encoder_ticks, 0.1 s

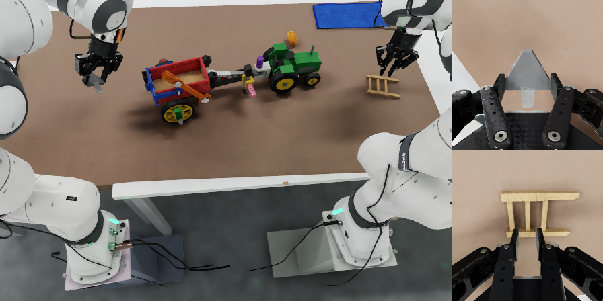R joints -58 4 38 -128 -4 122 -3, 455 -583 74, -18 4 -98, -24 -97 0, 25. L joints -15 -6 -10 -128 22 99 -64, 410 390 150, -24 48 -84, 55 -65 -53, 59. Camera -235 17 914, 44 -3 -90, -6 -100 0
1386,2093,2479,591,2006,3434,2018,25,1883,1983,1934,592,2298,3170,1315,59

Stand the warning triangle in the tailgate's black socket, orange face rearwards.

1386,2093,2479,591,2006,3434,2018,26,1867,2025,1904,665,2342,3075,1166,20
